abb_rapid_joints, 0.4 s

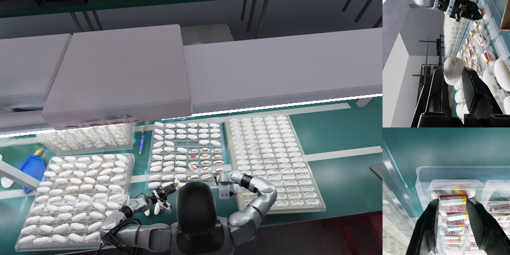R joints -68 -59 72 -5 -45 -25 59, 269 -145 30, 22 -2 -98, 12 99 0, 33. L joints -36 87 -62 -12 36 -28 36, 233 88 142, 44 -89 -12, -11 8 -99, 22. Camera -89 20 1079, 57 -3 -82, -9 -100 -3
T_ROB_R: MoveAbsJ [-67.8,-59.4,72.5,-4.9,-45.4,-25.5,58.7], vmax, fine, tool0;
T_ROB_R: g_MoveTo 33.3;
T_ROB_L: MoveAbsJ [-35.6,87.1,-61.6,-11.9,35.7,-28.4,36.2], vmax, fine, tool0;
T_ROB_L: g_MoveTo 22.1;

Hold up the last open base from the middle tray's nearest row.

T_ROB_R: MoveAbsJ [-68.4,-60.4,71.9,-6.1,-44.2,-25.9,59.8], vmax, fine, tool0;
T_ROB_R: g_MoveTo 23.8;
T_ROB_L: g_MoveTo 16.0;
